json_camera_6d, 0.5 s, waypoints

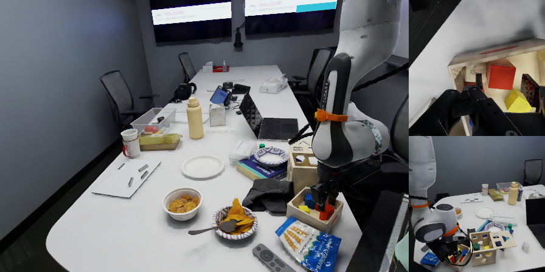R 401 227 760, 11 93 35, -87 26 -41, 50. Camera 626, -8 -90 -42
{"arm": {"position": [0.401, 0.227, 0.760], "rotation": [0.472, 0.265, -0.841, -0.875, 0.257, -0.410], "gripper": 0.050}}

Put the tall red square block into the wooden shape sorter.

{"arm": {"position": [0.402, 0.227, 0.759], "rotation": [0.471, 0.263, -0.842, -0.875, 0.257, -0.410], "gripper": 0.011}}
